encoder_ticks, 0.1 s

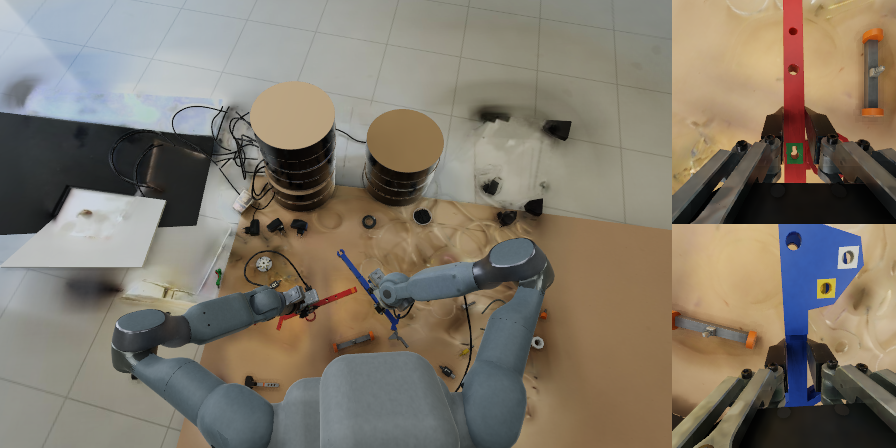R joints 20 59 -103 103 127 -27 39, 323 -127 143, 0 0 -100, 55 -84 0, 18. L joints 0 -35 84 -101 -50 19 9, 351 112 147, 15 -48 -87, -95 -32 1, 18. Camera 66 52 1517, 40 -2 -92, -5 -100 0
2271,2722,876,3216,3493,1740,2494,18,2050,1652,3007,903,1483,2264,2145,18

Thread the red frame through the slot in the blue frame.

2271,2722,876,3216,3493,1740,2494,0,2027,1642,3032,878,1501,2268,2143,0
